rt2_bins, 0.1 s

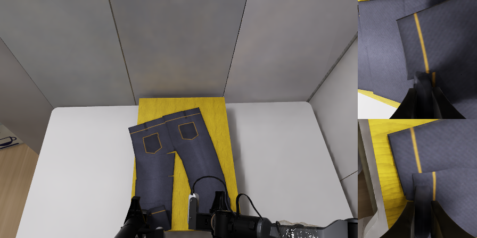R 133 -105 110, 23 -4 -97, 97 -6 24, 12. L 148 119 131, 58 -18 -79, -80 3 -60, 12. Camera -12 15 941, 53 -1 -85, -2 -100 0

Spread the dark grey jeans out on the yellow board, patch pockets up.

0 128 128 128 128 128 128 255 135 128 131 125 118 126 255
